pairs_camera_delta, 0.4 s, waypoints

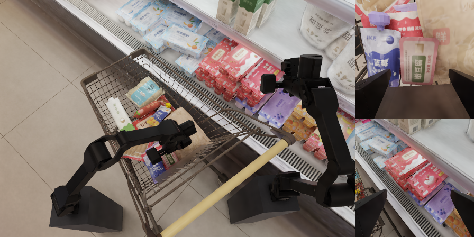R 363 -147 906, -8 -39 92, 100 -8 5, 86. L -38 149 1101, -5 43 90, 86 -44 27, 78. Camera 1206, 0 -44 -90

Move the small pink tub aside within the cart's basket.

L: position x=-2 y=+22 z=+42 rotation rx=-0.1 ry=-0.1 rz=+0.1 grip=+3
